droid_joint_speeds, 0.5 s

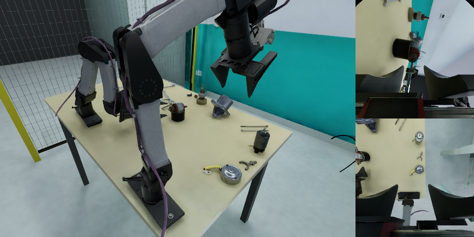R joints -11 85 111 -87 -4 -10, 274 -355 318, 48 -1 -88, 1 -100 2, 87. L joints -64 117 25 78 -58 -108, 280 23 76, 99 -9 -13, 14 9 99, 57. Camera -177 -644 529, 53 66 -53, 78 -63 0

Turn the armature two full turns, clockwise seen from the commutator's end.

[0.00, 0.00, 0.00, 0.00, 0.00, 0.00, 0.00, 0.09, 0.05, 0.06, 0.03, 0.09, 0.04, 0.35]
